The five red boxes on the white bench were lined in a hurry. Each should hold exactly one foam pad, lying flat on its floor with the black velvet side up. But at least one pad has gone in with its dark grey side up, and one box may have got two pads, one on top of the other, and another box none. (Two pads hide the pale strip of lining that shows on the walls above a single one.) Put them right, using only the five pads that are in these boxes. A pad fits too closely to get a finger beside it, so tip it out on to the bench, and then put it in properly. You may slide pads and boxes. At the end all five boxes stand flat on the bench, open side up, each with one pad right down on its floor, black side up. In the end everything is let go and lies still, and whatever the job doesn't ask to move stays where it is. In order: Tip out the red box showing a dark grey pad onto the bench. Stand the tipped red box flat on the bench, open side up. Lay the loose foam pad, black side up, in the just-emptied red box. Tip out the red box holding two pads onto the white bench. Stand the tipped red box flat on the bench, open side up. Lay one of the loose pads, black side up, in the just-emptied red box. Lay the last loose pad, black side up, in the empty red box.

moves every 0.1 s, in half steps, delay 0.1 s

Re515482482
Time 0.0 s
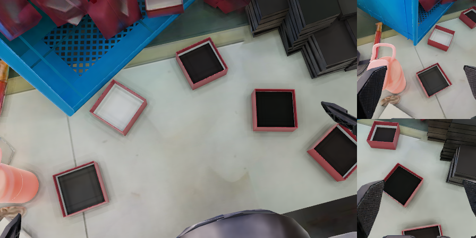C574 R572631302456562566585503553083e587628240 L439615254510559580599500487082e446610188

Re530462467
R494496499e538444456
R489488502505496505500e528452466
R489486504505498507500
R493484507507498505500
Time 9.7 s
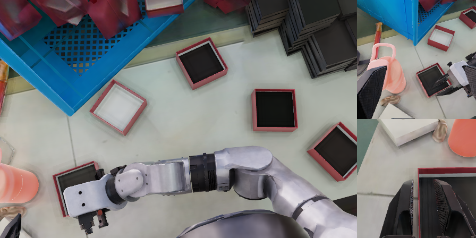C574 R449664252420554474469501595020e531631266 L439615254510559580599500487082e446610188

R498496498
R498496500
hold
hold
R498504498
R499510494500498500500
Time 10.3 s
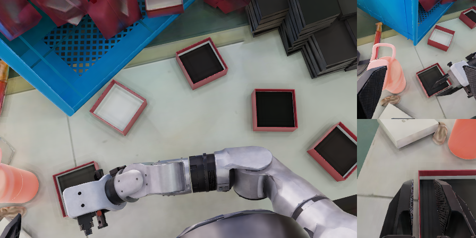C574 R449663252420554474469501595020e531631266 L439615254510559580599500487082e446610188

R499518494
R501522494
R501520496
R501518496
R501516496
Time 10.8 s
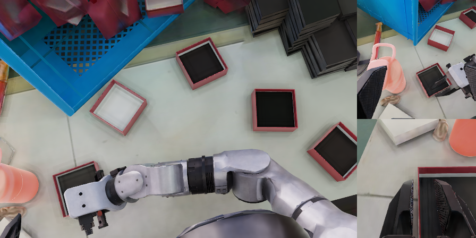C574 R448666252420553474470501595020e530631264 L439615254510559580599500487082e446610188

R501516496
R503516496
R503512494
R503508494
R501504494
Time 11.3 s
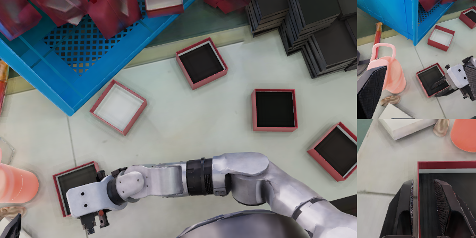C574 R448668252420553474470500595020e530632263 L439615254510559580599500487082e446610188

R501504494
R501504494
R501502496
R501502494
R501502494
R501502494
R501502494
R501502494
R501502496
hold
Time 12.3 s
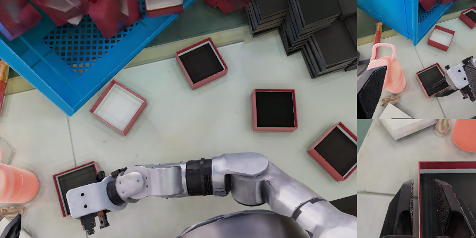C574 R448668252420553474469500595020e530632263 L439615254510559580599500487082e446610188

hold
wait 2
R502502500500500498480
R502502500500500500480
R502502500500500500492
hold
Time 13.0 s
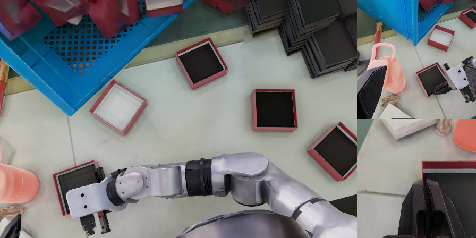C574 R448669251420554473469501595002e530632263 L439615254510559580599500487082e446610188

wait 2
R500486502
R500470502
R500472502
R498480502
R498492502
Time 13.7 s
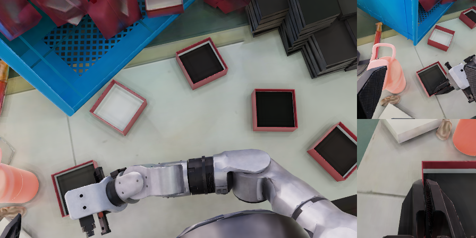C574 R449666251420554473468501595002e530631265 L439615254510559580599500487082e446610188

R497494504
R497494506
R497494504
R497494504
R497494506
R497494506
R497494506
R497494506
R497494506
R497496504
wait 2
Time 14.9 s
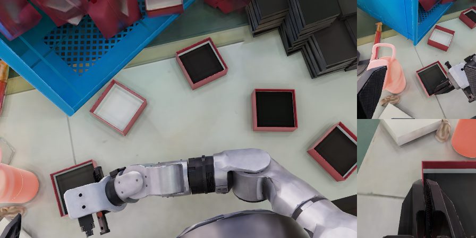C574 R448665251420554473468501595002e531631265 L439615254510559580599500487082e446610188

hold
R517494519514498498499
R534488538525496496499
R545486545534492494499
R546490541536488494499
R530494524562464507499
R513498506586438519499
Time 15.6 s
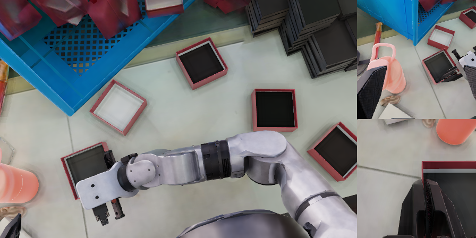C574 R456663260423561482464482591002e535627272 L439615254510559580599500487082e446610188

R501500492601418526499
R501504492605414527499
R505508497607416527499e489468514
R506508501607418527499e488468510
R504506503607416529499
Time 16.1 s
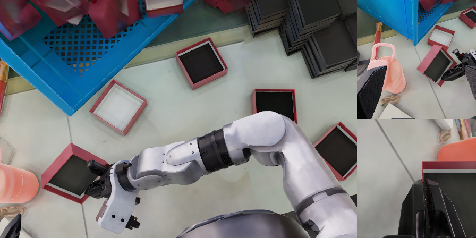C574 R456662258422560481437426524002e534617277 L439615254510559580599500487082e446610188

R503504505609416527499
R504508503609416527499
R504508503609418527499
R526508527585442515499
R544504552562466503499
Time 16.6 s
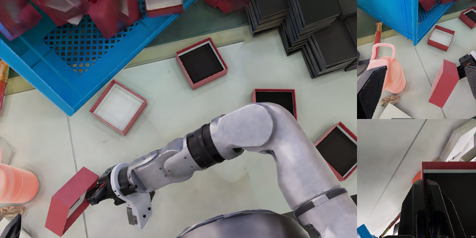C574 R458663256423560479468435431002e530608278 L439615254510559580599500487082e446610188

R557502567548484494499
R557502567544486492499e537468519
R559502567544488490499e538470515
R559502569545488488499
R557502567545486488499
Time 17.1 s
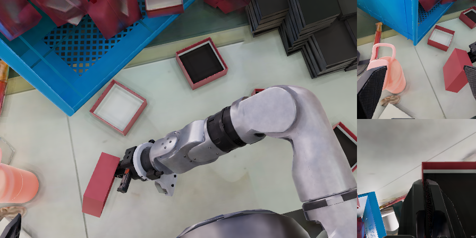C574 R470664269428569490478464409002e536601282 L439615254510559580599500487082e446610188

R556502565541486487499
R542502552530490491499
R535502545526492492499
R529502542521494494499
R529500542521494494499
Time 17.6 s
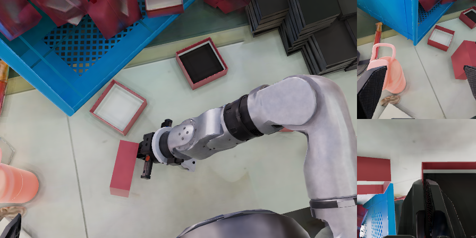C574 R480664278433575500485487402002e540595283 L439615254510559580599500487082e446610188

R524500539519496493499
R520498534517496495499
R514498527513498496499
R510502522509500504499
R507506517508502512499
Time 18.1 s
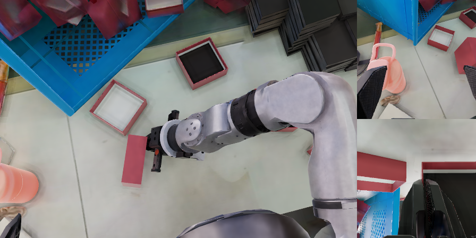C574 R484665282436577504489496401002e542593283 L439615254510559580599500487082e446610188

R505510515507502517499
R505510515509502520499
R503508515509502520499
R503504517507502516499
R501500516507502507499
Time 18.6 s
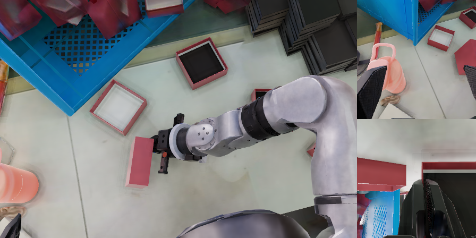C574 R485667282428569505489496401002e545598283 L439615254510559580599500487082e446610188

R503498517506502503499
R503500515
R503500515
R503500515
R504500513
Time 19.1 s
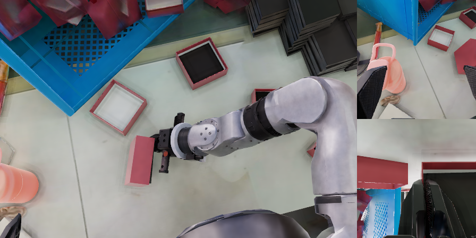C574 R484667283426567506489496401002e546599284 L439615254510559580599500487082e446610188

R504500513
R504500513
R504500513
R504500513
R504500513
R502500511
R503502507
R501502504
hold
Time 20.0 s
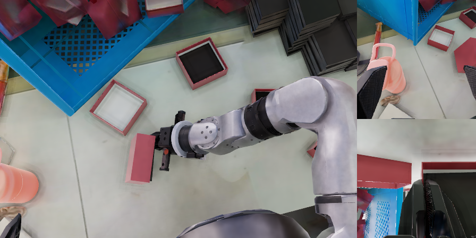C574 R485667284426567507488498401002e546599284 L439615254510559580599500487082e446610188

hold
hold
R498508500500500490499
R496518499498500477499
R496526501497500469499
R495524503495502469499
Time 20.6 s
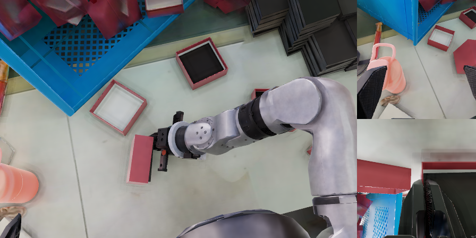C574 R485670284431572507489499401002e543599283 L439615254510559580599500487082e446610188

R499518504496502479499
R499512504498502489499
R502506502
R502506502
R504506501501502496514
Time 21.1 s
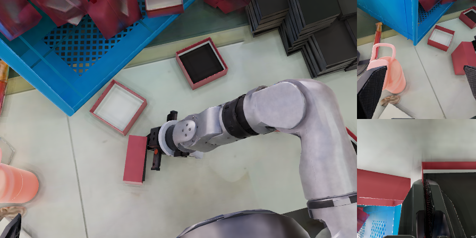C574 R483672284439579505489498401002e538598283 L439615254510559580599500487082e446610188

R504506501501502496511
R504504499498502498507
R502502498
hold
hold
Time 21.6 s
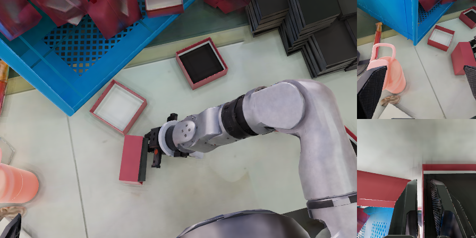C574 R484672284440579506489499401012e539598283 L439615254510559580599500487082e446610188

R516498499
R531492497
R530492505
R518492513
R508494534
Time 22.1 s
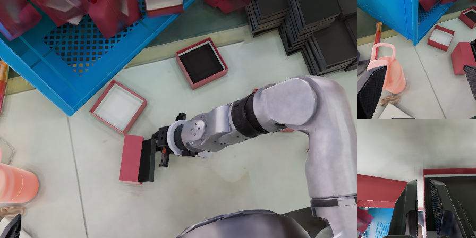C574 R488672285440580505487497401012e541597283 L439615254510559580599500487082e446610188

R508494548
R507494542
R505496527
R503496515
R500494498502500498520
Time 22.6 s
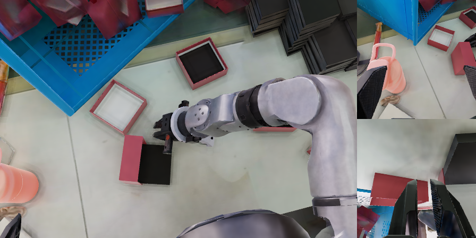C574 R489671291440580505487497401012e543596283 L439615254510559580599500487082e446610188

R499494484503498496520
R498492477503500496512
R498492479e504496501
R497494481e506498501
R497494485
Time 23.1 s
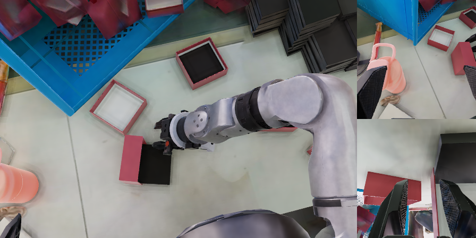C574 R489670287441581506488498401032e543595283 L439615254510559580599500487082e446610188

R498496486
R498496486
R498496487
R495494491
R497494495
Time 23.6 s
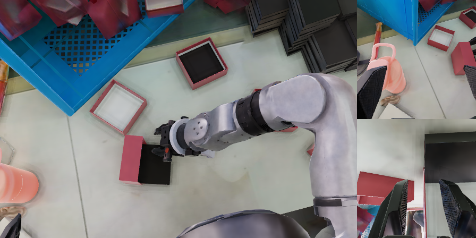C574 R489670284441581506488498401032e543595283 L439615254510559580599500487082e446610188

R496494499
R496494501
R496494501
R496496501
R498496502
R496496501
R496496499
R496496501
R496496499
R496496499
R496496499
R496496501
R486494502500498500500
R473494503
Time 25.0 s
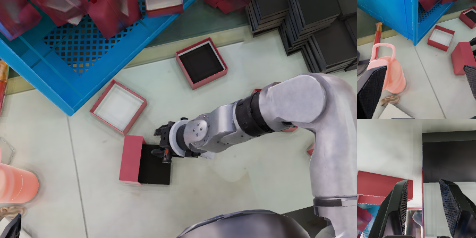C574 R489670284441581506488498401032e543595283 L439615254510559580599500487082e446610188

R466494506
R464496508
R477494506
R487496506
R497496504500500500468
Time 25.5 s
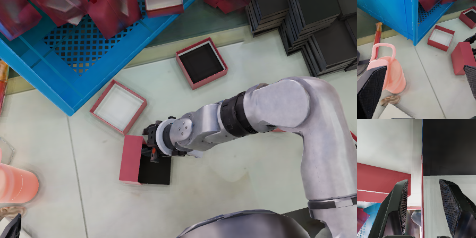C574 R483669284441581505489498401032e538596282 L439615254510559580599500487082e446610188

R497496504500500500468
R498496502500500500482
R498496502
R498496502
R498496502
R496482501
R494468501
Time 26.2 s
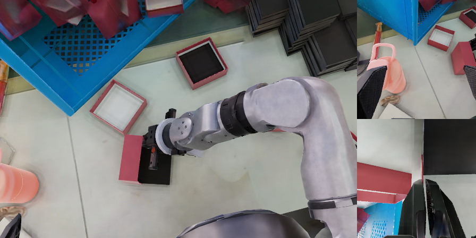C574 R483669284441581505489498401002e538595282 L439615254510559580599500487082e446610188

R486460502
R479462502
R469464503
R463464504
R465466504
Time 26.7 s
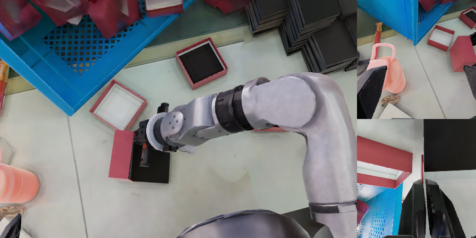C574 R479661285442581506489499401002e537590281 L439615254510559580599500487082e446610188

R471468505
R483478505
R491488503
R498496502
R497496504
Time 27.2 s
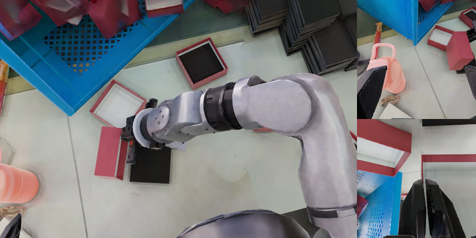C574 R475657285442581505489498401002e534587280 L439615254510559580599500487082e446610188

R497496504
R497496504
R497496504
R497496504
R498496502
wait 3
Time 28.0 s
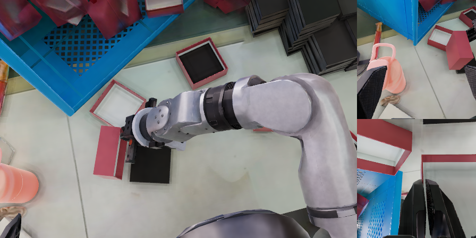C574 R475657286441581506488498401002e533588280 L439615254510559580599500487082e446610188

hold
R484504475491500505499
R468510450482500511499
R459514434475500516499
R471508456453540512499
R485502481432576506499
R494496497415602499499
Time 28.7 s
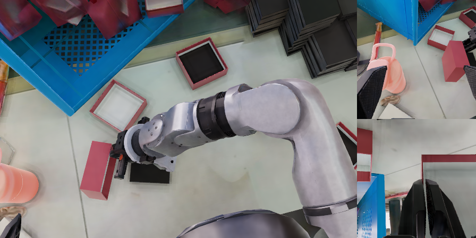C574 R469658277436577497478478405002e533593280 L439615254510559580599500487082e446610188

R498496498411606498499
R497496495411606498499
R495494495411606498499
R495494495411606498499e527562499
R495492495411606498499e523564494
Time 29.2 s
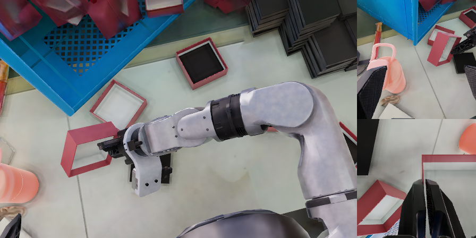C574 R468658277436577499425438477002e538603282 L439615254510559580599500487082e446610188

R494490497411606498499
R494488499413606499499
R497492493411606498499
R499492496413606499499
R485496471432568504499
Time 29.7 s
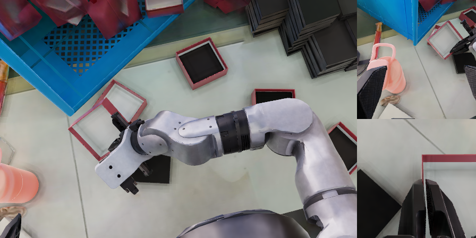C574 R467658279437578500447457573002e540615279 L439615254510559580599500487082e446610188

R469502446452530510499
R459504434469506515499
R456508429473502517499
R454510427472500519499
R453510423472498519499
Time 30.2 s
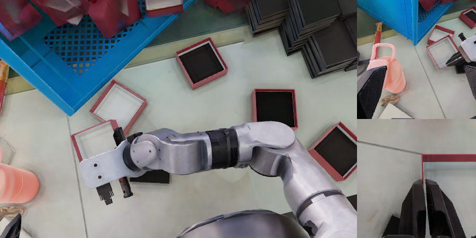C574 R461660269432573489468483593002e536625273 L439615254510559580599500487082e446610188

R456510427475498518499
R461512434477496516499
R468512441479496513499
R473508448484496511499
R478504453488496510499
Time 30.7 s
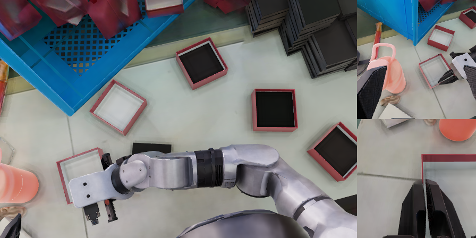C574 R453664257425563478470498595002e532631266 L439615254510559580599500487082e446610188

R484500465492496509499
R490504474495496507499
R493508481497496506499
R496510479497496504499
R496508479499496504499
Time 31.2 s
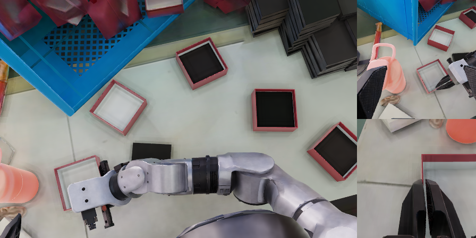C574 R451667255424560476471500596002e531633264 L439615254510559580599500487082e446610188

R496508477499494504499
R496508479499494504499
R500512480498494502499
R502512480
R503512480
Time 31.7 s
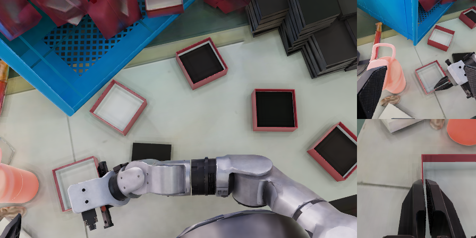C574 R450668254422558475469499595002e531633263 L439615254510559580599500487082e446610188

R506512479
R506512479
R506512479
R506512479
R508512479
R508512479
R508512479
R507512481
R508512479
R507512481
R507512481
R507512481
R507512481498498498515
R507512481498498498515
R505508481498496498511
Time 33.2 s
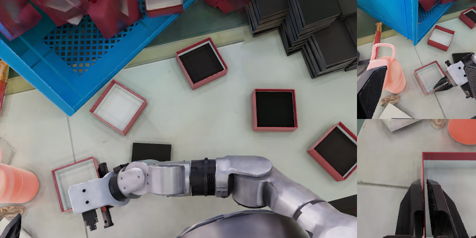C574 R451670254423558475469500595010e531633262 L439615254510559580599500487082e446610188

R497494481
R497494481
R495492481
R495492481
R495470481
R495448481
R495438481497496504500
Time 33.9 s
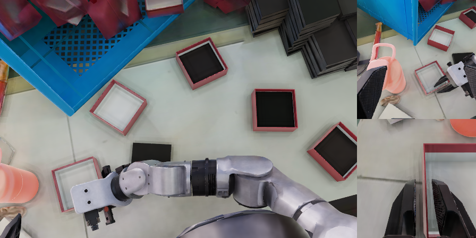C574 R451669254424560476469500595016e531633263 L439615254510559580599500487082e446610188

R497442481
R520462503498504489500
R543478524498512475500
R560490539500518465540
R562492537500518464540
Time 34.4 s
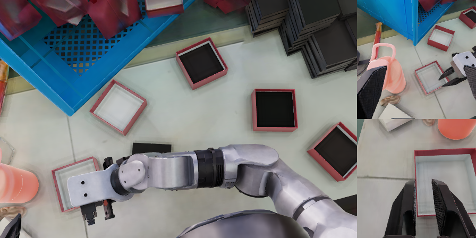C574 R456662258429567480475502597022e532630267 L439615254510559580599500487082e446610188

R564498540502520464540
R566502542502522464534
R565510544504522464522
R560514541506520468509
R542514528504514476500
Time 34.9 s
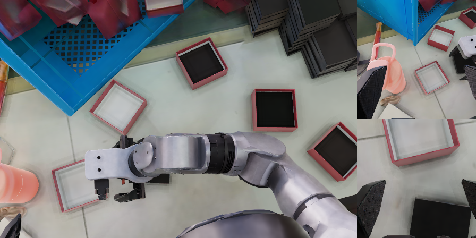C574 R470663270448585494494504600081e533627270 L439615254510559580599500487082e446610188

R535512522503512482500
R529510519505512485500
R525508517504510487500
R522510514504508489500e503494505
R519508507502504490500
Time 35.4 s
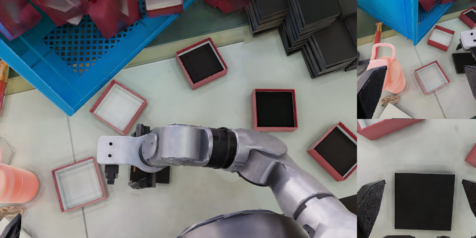C574 R477666276460592502505500600082e533627271 L439615254510559580599500487082e446610188

R512504502501502494500
R505508497
R499510494
R497512493
R497514493
